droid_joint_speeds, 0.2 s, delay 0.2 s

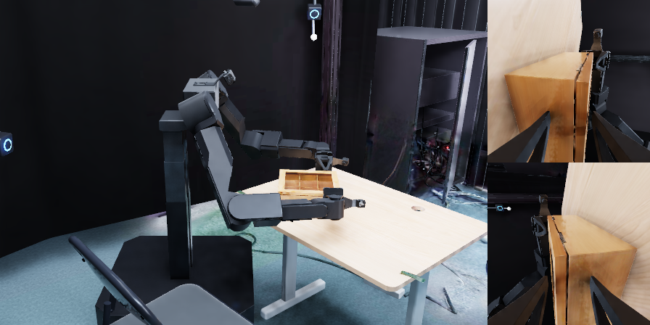R joints -27 35 24 -73 -118 -1 74, 578 -198 75, 12 97 -22, 0 -22 -98, 45. L joints 35 -19 -32 69 109 5 -74, 596 43 73, -5 -97 -23, -4 -23 97, 45. Torso joints 180. Base. Camera 256 -1772 785, 0 94 -34, 100 0 0

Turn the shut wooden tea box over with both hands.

[0.21, 0.17, -0.18, -0.56, 0.13, 0.29, -0.26, 0.55, -0.09, -0.25, -0.05, 0.57, -0.04, -0.29, 0.34, 0.56, 0.000, 0.000, 0.000, 0.00]
